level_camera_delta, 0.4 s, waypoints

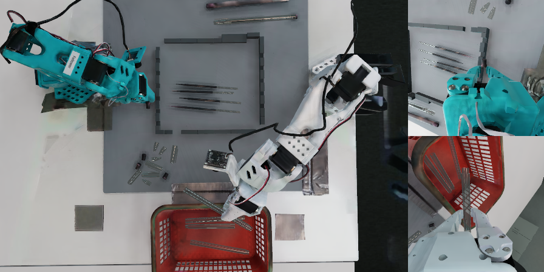R 20 723 -122, -50 65 -57, -22 -73 -64, 8. L -109 815 78, 38 91 -17, -92 36 -13, 7. Camera 865, -2 100 1, 100 2 0

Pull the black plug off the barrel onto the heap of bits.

R512515449510483499492 L489505455496509512493
